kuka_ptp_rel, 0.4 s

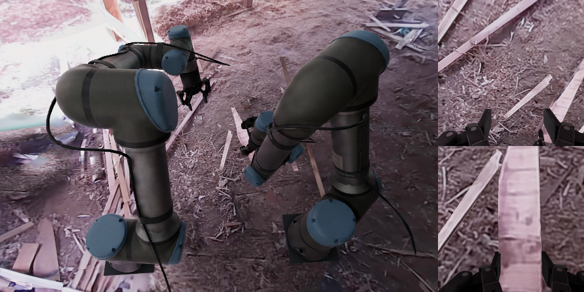R joints -50 -118 -144 1 87 23, 395 -166 93, 18 5 -98, 29 -96 0, 52. L joints -97 -118 -92 -74 81 -36, 549 63 254, -23 -13 -96, 50 -86 0, 70. Camera -156 0 1114, 50 -1 -87, -6 -100 -2

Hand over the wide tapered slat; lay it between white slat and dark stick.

R: PTP_REL {A1 -5.25, A2 -3.19, A3 -11.65, A4 15.11, A5 -0.31, A6 1.64}
R: GRIP(12.1)
L: GRIP(70.5)
